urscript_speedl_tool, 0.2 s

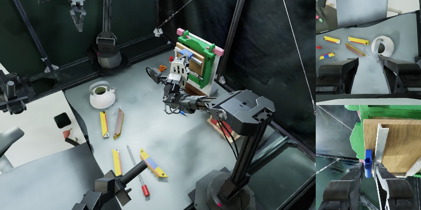R 113 513 693, 29 -15 94, 11 99 13, 12. L -318 431 778, -8 88 -47, -39 40 83, 34. Camera 794, -1 76 65, 100 1 0

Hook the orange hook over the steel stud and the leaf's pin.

speedl(in_tool([0.001, 0.019, -0.005, 0.02, 0.01, 0.01]), a=5) # right
rq_move(255) # right
speedl(in_tool([0.000, 0.000, 0.000, 0.00, 0.00, 0.00]), a=5) # left
rq_move(113) # left
